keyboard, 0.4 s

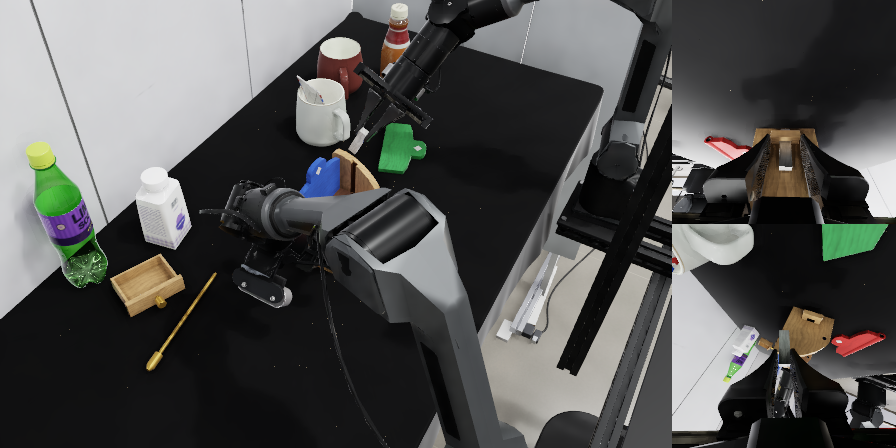R 49 665 850, -60 70 -39, 77 39 -50, 13. L -47 755 667, 25 86 45, -86 -2 51, 36. Camera 787, 0 72 70, 100 0 0

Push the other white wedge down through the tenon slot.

R> d4 f16 s12 k2 q1 l2 x13 L> x36
